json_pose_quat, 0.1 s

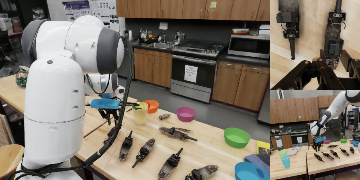R 485 236 99, -4 -5 -100, -31 95 -4, 34. Camera -125 -305 676, 76 48 -43, 52 -85 -4
{"arm": {"position": [0.485, 0.236, 0.099], "rotation": [0.023, 0.159, -0.987, 0.024], "gripper": 0.034}}

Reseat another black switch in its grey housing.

{"arm": {"position": [0.488, 0.247, 0.088], "rotation": [0.012, 0.137, -0.991, 0.005]}}
